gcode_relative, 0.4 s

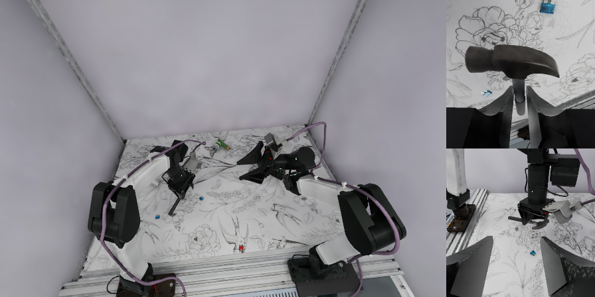R 282 -64 282, 0 99 13, 100 0 -1, 59. L 305 185 94, 2 -15 -99, -61 -79 11, 13. Camera -93 21 824, 66 -4 -75, -9 -100 -3

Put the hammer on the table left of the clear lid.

T1 G91 G1 X-0.9 Y0.0 Z-1.3 A-0.1 B-0.1 C0.4 S60.0
T2 G91 G1 X2.7 Y18.5 Z-47.8 A9.2 B5.2 C3.6 S0.0
